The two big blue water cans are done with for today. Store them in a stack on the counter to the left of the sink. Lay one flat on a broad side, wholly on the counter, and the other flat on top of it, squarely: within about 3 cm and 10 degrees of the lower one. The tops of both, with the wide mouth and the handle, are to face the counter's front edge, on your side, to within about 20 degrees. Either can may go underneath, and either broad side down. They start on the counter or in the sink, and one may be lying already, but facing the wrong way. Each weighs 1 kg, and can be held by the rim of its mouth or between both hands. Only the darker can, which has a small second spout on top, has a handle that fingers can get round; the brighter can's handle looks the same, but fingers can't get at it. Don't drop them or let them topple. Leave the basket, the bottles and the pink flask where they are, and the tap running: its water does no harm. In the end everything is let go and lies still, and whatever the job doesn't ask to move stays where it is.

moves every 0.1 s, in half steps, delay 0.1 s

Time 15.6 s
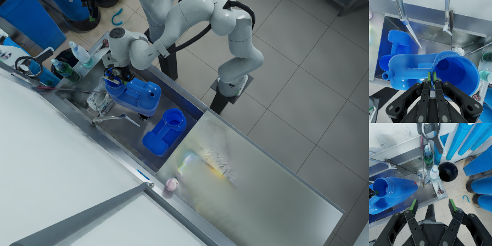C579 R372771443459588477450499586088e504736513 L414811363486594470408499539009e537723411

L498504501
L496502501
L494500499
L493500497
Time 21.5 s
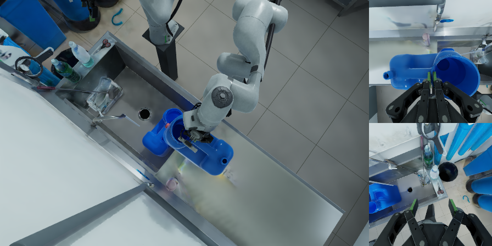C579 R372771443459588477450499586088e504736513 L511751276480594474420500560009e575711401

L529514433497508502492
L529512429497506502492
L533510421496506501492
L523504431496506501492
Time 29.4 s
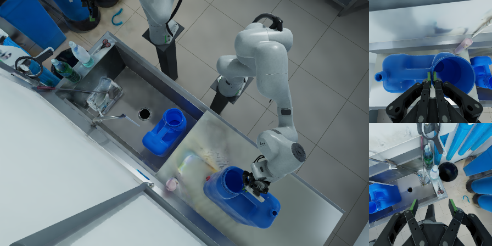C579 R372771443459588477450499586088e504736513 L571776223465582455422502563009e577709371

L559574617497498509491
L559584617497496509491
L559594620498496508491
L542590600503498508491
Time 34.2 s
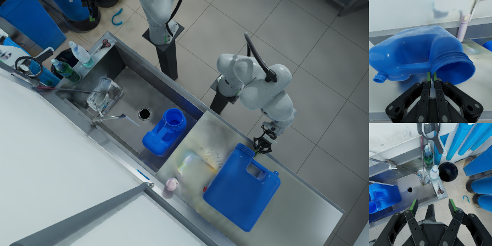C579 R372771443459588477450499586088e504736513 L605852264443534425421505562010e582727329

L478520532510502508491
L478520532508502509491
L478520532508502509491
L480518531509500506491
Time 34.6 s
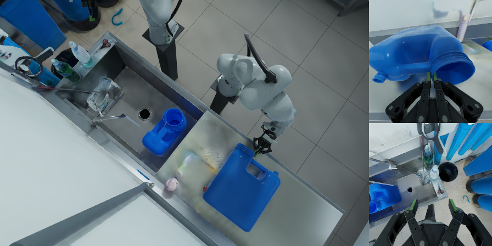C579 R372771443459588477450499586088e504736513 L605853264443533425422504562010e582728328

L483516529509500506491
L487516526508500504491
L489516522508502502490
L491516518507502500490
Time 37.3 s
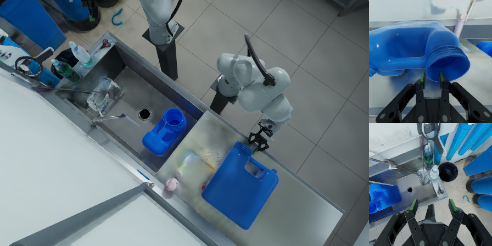C579 R372771443459588477450499586088e504736513 L601857270441536428422497563042e581729327

L512482482493500497500
L506486488
L503490493
L501492497
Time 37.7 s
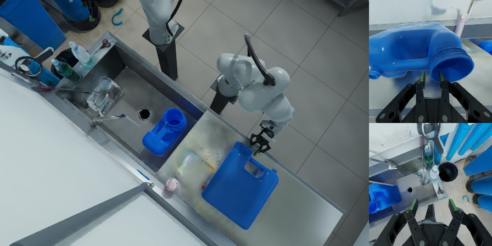C579 R372771443459588477450499586088e504736513 L602856269441535428422499563042e581729327

L499492498
L516486523
L533480548
L539452563503498498500
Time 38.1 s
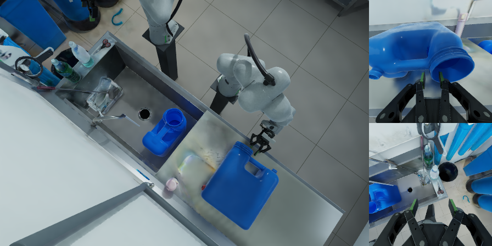C579 R372771443459588477450499586088e504736513 L603856268441535427422500563042e581729327

L537428571508498494500
L505388545516496489500
L467358516525496483500
L420340487526498485500e624414969
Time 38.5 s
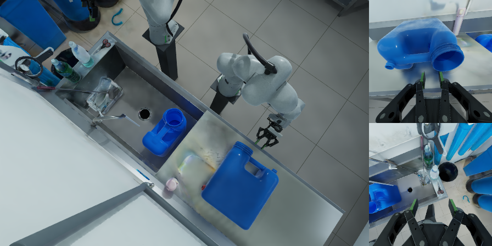C579 R372771443459588477450499586088e504736513 L613849278444546431423502564042e584722339

L414362482516496491500e629452907
L435378480502494496500e615488827
L440354473499496488500e571516784
L435368477499500488500
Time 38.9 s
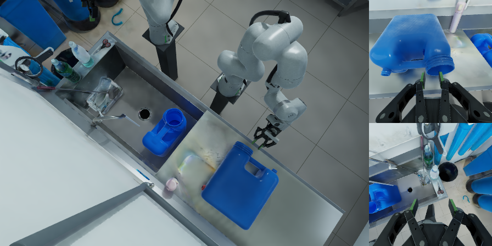C579 R372771443459588477450499586088e504736513 L604838277446559440424497565042e593711378

L424396482504506488500
L417430489508508487500
L437468497510506490500
L436486498511508492500
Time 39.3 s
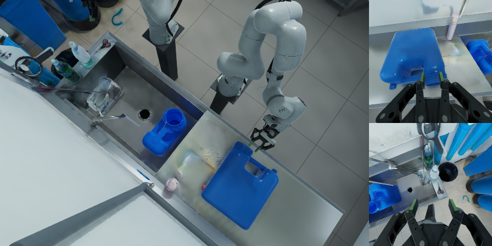C579 R372771443459588477450499586088e504736513 L593820272447561441427501568042e596713401

L430492497510512493500
L416488495510514493500
L432490496508510494500
L423490495509512496500
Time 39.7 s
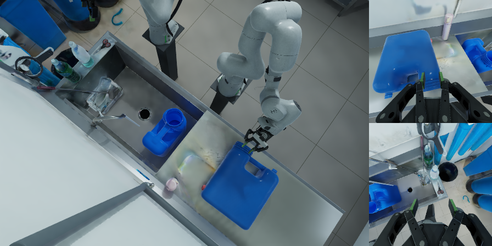C579 R372771443459588477450499586088e504736513 L584818271446565446431502572042e593713401

L418488494508514494500
L407484492508518494500
L424486492508514497500
L421486492508516497500
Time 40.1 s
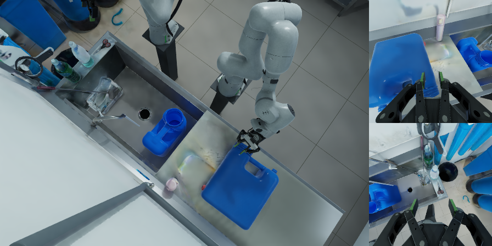C579 R372771443459588477450499586088e504736513 L571816270443568453438502578042e592712400

L416488495508518497500
L404488498509522496500
L421492499509520496500
L417498504508522497500
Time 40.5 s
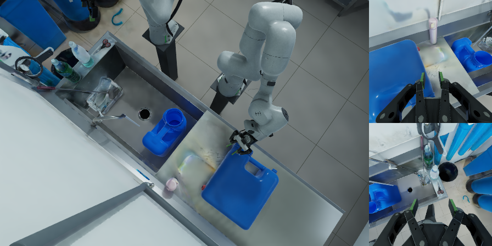C579 R372771443459588477450499586088e504736513 L560814270441569459446503584042e592712399

L414504506509526499500
L402508510510532498500
L424512506509526496500
L425518508508528494500
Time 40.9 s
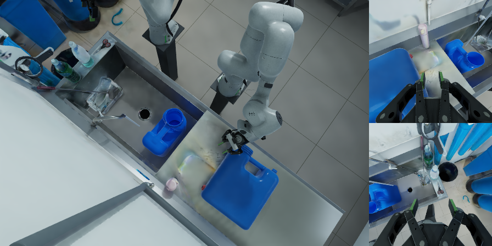C579 R372771443459588477450499586088e504736513 L547812272436569467456503590042e592712397

L421526513508532494500
L418528515509536496500
L412532517508540494500
L408534518508542494500
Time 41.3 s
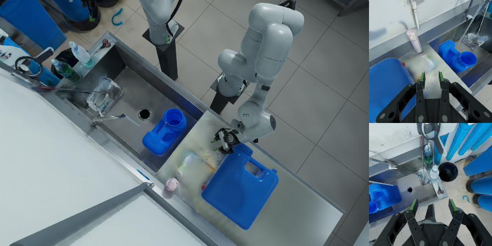C579 R372771443459588477450499586088e504736513 L537812275432569477470502595042e592711394

L414534516508538494500
L412534517507538495500
L409534519507540495500
L412532517508538497500
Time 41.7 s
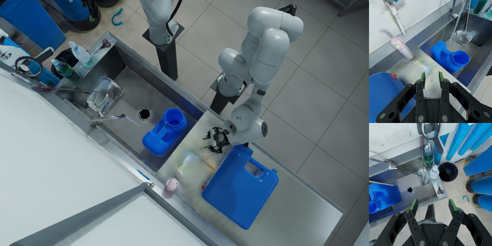C579 R372771443459588477450499586088e504736513 L525814280429570490489503599042e589710388

L409536519508538497500
L408542522506540498500
L414542520506536498500
L412550524506536498500
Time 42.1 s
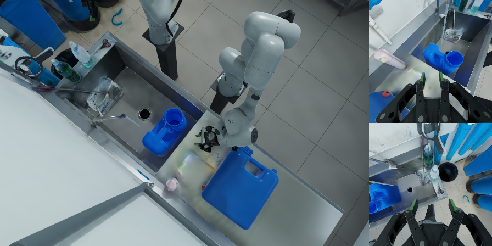C579 R372771443459588477450499586088e504736513 L514816285430571504509503600042e585709381

L413558529509538499500
L416560529509536499500
L420568531509536499500
L424576534509536499500
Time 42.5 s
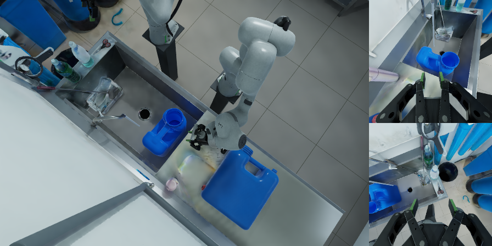C579 R372771443459588477450499586088e504736513 L503822290432572517527503596042e579709374

L424580538509536499500
L426586541509536499500
L428588543509534499500
L429590545509534499500
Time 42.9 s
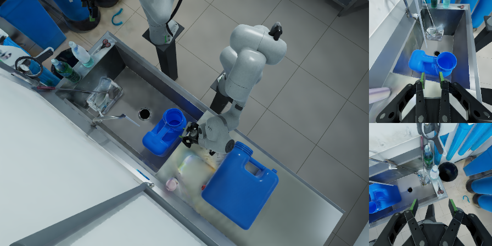C579 R372771443459588477450499586088e504736513 L495830297437572530544502590042e570710366

L442574533509526499500
L444574532509522499500
L447570529508518502500
L448568531508516502500
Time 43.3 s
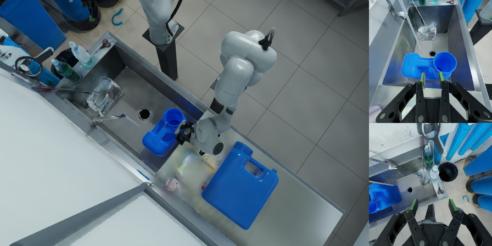C579 R372771443459588477450499586088e504736513 L489839302443573538555501583042e562712360

L452562529508514502500
L458558524508508502500
L462552519507504500500
L467548516507502500500
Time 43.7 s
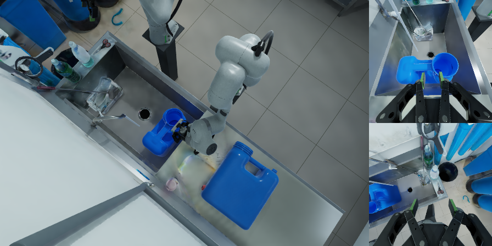C579 R372771443459588477450499586088e504736513 L484846306445572542562501579042e556714356

L470546513507500500500
L472544512
L474544511
L474544511
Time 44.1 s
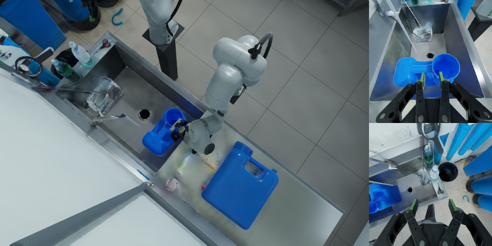C579 R372771443459588477450499586088e504736513 L482848308445571544562500578042e554715354

L474544511
L474540508
L477536506
L481532504
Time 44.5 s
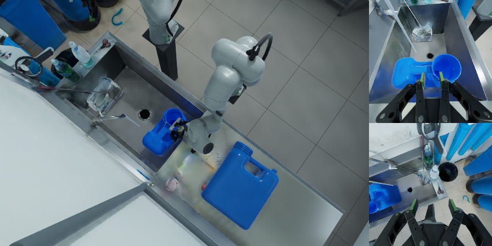C579 R372771443459588477450499586088e504736513 L481850309445571544562500578042e552716354

L482530503
L483528504
L486526505
L490522502
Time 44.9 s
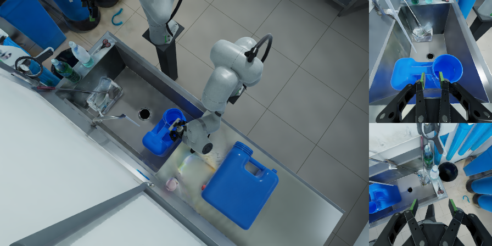C579 R372771443459588477450499586088e504736513 L480852309445571544562499578042e551717353

L494512499
hold
L502494499
L501490502
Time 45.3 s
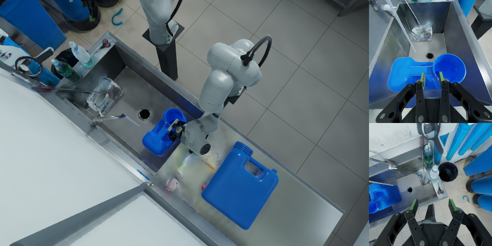C579 R372771443459588477450499586088e504736513 L479855309446571545562498578042e548719351

L502490503
L502492503
L502492503
L502492503
L502492503
L502492503
L502492503
L503492505
L505496504
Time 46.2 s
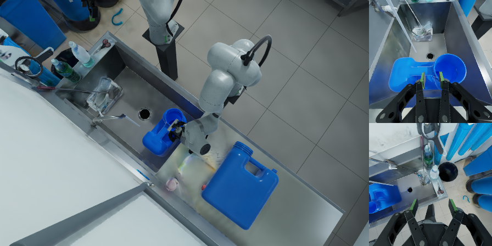C579 R372771443459588477450499586088e504736513 L478855309446571545562498578042e548719351

L506498505
L506500505
L505500504
hold
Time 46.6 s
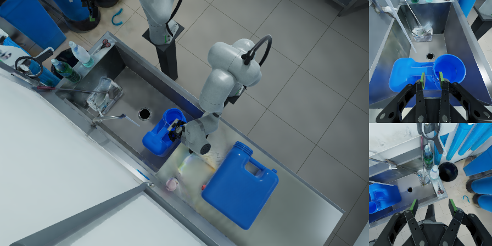C579 R372771443459588477450499586088e504736513 L478854309445571545562498578042e549718351

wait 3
L493512505
L488526511
L480538516
L473550521
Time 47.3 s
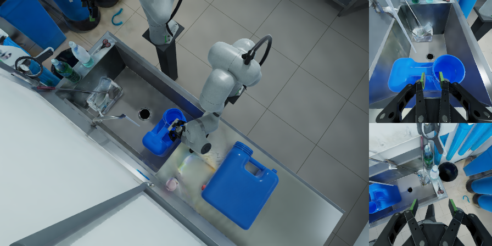C579 R372771443459588477450499586088e504736513 L479854310445570545561498579042e549718351

L470560521
L468568520498506497500
L468574517498506497500
L467574516498506497500
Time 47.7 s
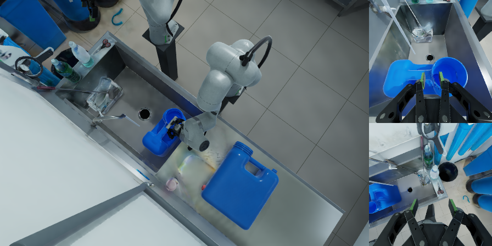C579 R372771443459588477450499586088e504736513 L476858314444570545561498579042e547719351

L468566510
L468558503
L472544495499504498460
L476536490497502499460
